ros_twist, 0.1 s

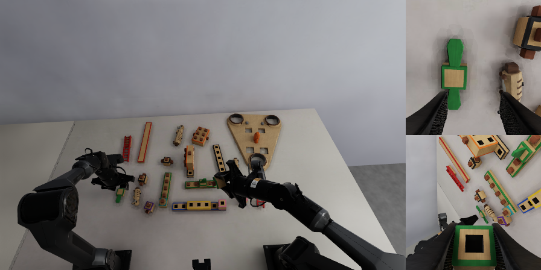R 217 -88 239, 52 65 -56, -55 -24 -80, 31. L 284 319 72, 3 -6 -100, -1 -100 6, 50. Camera -96 -35 887, 62 0 -79, -3 -100 -3

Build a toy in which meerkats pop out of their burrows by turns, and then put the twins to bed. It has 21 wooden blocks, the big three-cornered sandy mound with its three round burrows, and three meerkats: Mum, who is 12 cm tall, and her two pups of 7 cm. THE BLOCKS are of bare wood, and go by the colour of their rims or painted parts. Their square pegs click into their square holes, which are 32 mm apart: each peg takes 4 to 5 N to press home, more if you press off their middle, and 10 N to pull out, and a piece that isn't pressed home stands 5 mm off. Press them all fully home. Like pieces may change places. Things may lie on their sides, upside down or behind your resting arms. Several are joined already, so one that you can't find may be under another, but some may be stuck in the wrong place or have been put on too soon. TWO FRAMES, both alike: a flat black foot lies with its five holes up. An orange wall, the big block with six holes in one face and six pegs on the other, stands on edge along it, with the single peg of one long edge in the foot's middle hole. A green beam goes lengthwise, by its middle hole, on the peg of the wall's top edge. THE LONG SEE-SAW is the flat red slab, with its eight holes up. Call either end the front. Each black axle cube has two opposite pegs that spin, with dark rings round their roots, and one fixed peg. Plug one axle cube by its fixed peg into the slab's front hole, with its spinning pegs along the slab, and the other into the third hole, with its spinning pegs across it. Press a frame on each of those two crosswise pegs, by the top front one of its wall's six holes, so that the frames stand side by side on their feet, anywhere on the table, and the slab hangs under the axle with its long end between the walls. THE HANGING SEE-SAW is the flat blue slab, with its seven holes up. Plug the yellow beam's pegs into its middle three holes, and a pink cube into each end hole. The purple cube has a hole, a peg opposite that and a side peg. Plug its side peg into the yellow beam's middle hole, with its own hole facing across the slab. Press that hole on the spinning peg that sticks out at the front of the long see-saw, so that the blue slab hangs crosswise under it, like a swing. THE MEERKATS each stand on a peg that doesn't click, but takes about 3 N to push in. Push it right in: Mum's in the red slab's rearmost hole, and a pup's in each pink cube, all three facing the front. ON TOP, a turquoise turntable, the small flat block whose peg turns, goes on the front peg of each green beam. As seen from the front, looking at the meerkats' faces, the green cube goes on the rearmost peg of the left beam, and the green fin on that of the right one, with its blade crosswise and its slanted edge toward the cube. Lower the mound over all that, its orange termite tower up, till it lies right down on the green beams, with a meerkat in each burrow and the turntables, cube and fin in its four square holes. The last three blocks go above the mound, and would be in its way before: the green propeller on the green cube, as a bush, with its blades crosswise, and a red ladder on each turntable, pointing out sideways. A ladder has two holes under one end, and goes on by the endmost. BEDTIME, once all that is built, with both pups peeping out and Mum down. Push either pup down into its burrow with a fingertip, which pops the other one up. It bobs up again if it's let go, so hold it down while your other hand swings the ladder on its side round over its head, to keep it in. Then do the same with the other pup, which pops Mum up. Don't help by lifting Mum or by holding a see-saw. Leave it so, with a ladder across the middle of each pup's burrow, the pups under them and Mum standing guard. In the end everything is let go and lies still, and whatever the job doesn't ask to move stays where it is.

right_twist: {linear: {x: 0.027, y: 0.053, z: 0.025}, angular: {x: 0.12, y: 0.19, z: 0.02}}
right_gripper: {position: 0.000}
left_twist: {linear: {x: 0.024, y: -0.062, z: 0.097}, angular: {x: -0.33, y: -0.23, z: 0.13}}
left_gripper: {position: 0.049}
